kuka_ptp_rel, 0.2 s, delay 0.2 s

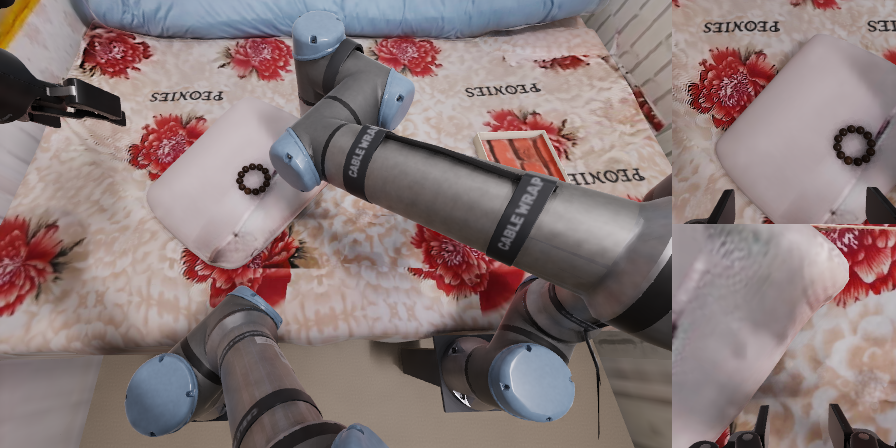R joints -40 -103 -97 -71 90 55, 464 44 184, 0 0 -100, -8 -100 0, 43. L joints -43 -53 -109 -86 71 41, 370 371 430, 48 2 -88, 2 -100 -1, 88. Camera 64 34 739, 40 -3 -91, -3 -100 2

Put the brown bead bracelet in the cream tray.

R: PTP_REL {A1 1.41, A2 -3.22, A3 4.79, A4 -1.60, A5 0.02, A6 0.76}
R: GRIP(48.6)
